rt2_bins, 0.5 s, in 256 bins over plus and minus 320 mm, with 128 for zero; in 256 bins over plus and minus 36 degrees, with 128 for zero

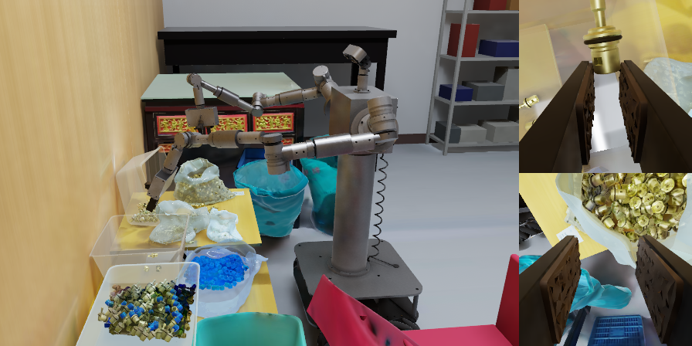R 587 -381 285, -12 6 -99, 90 -41 -13, 32. L 792 179 197, 43 -11 -90, -23 -97 0, 14. Camera 552 1775 902, -10 -93 -34, -99 10 0

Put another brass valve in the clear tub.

0 128 128 128 128 128 128 156 132 143 95 124 122 134 255
